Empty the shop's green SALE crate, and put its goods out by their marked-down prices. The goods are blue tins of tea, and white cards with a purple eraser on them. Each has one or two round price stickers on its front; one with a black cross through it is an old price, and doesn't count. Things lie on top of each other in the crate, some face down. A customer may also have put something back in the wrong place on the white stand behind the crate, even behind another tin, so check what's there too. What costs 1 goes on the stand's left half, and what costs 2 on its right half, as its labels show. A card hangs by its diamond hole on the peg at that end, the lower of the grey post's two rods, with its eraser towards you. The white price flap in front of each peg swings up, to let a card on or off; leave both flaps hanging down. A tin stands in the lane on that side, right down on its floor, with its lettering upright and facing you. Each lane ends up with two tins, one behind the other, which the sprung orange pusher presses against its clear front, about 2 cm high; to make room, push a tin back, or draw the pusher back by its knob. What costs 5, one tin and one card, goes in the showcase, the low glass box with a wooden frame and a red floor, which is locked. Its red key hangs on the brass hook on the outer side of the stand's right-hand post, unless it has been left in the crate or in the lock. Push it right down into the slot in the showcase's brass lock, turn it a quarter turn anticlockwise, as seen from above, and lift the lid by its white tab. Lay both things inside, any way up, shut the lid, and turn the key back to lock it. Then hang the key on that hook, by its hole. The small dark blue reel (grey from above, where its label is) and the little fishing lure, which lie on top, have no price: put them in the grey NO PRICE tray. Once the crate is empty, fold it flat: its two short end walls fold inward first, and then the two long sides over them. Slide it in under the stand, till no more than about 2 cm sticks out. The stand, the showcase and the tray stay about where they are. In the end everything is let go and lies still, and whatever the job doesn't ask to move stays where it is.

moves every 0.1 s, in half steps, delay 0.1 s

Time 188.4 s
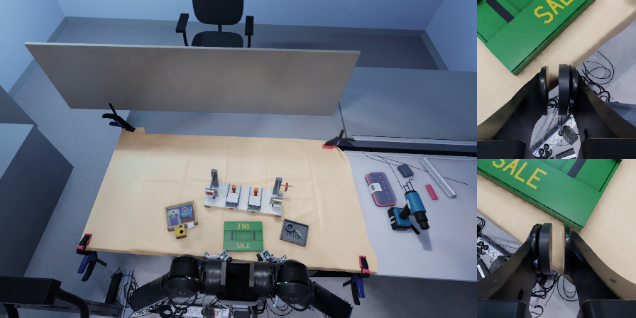C556 R529809329462559571587498549008e588753267 L494809325557560555570499429008e418759279

R487490500502498507500 L505488517507498495500
R492492501 L504492511
R494494501 L504494508
R497498500 L502496504
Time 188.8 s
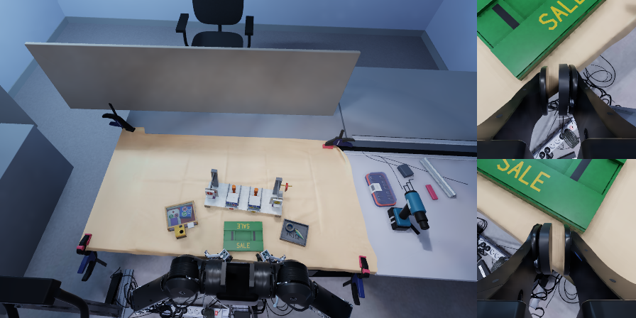C556 R528808329460558571587498550008e588753267 L494808327557559557571500429008e419759279

hold
hold
hold
R499506504 L502506504
R499512507 L501512508
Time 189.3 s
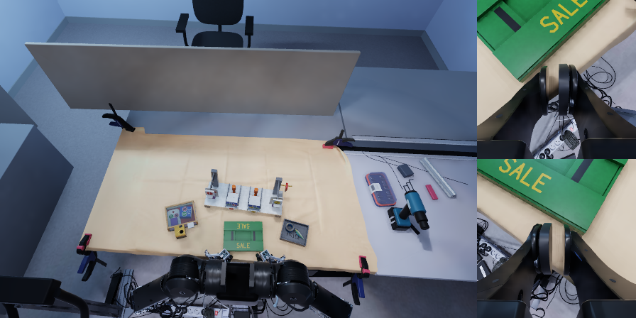C556 R527808329459558571586499550008e588753267 L495807328558558558571500429008e419759279

R502510514 L502512514
R504506521 L501508518
R504500539503504500500 L503502535500502500500
R506500551 L504502549500504500500
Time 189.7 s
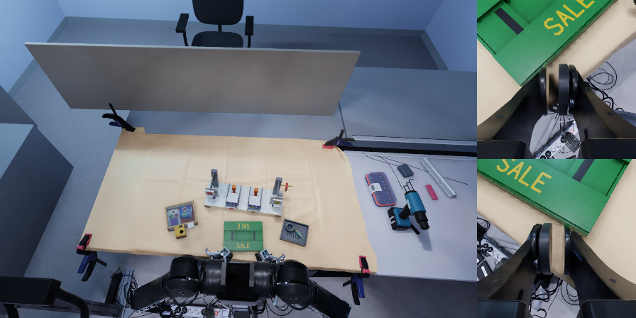C556 R527810330459558571587500550008e587755268 L495809330558558557570499429008e420760281

R506498563503506500500 L503500567502504501500
R509500569501508498500 L503500574502504501500
R509498572501506498500 L504496578503504500500
R507496572501506498500 L504496578504504501500
